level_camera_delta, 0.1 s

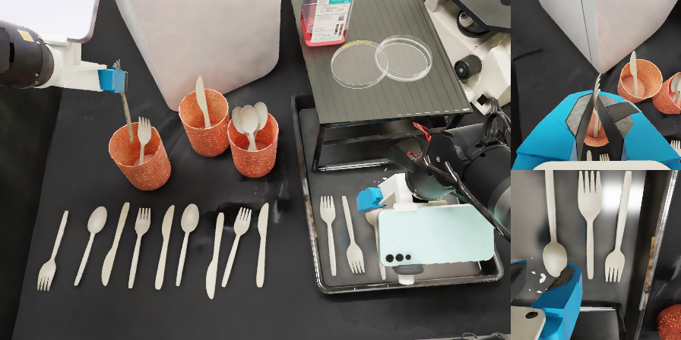R 203 669 275, -8 98 19, -100 -8 -1, 45. L -219 460 393, 8 81 57, 98 4 -19, 3. Camera 715, -2 89 46, 100 3 0

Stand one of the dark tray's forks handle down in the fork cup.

R500501508504500500500 L496513503499500503497
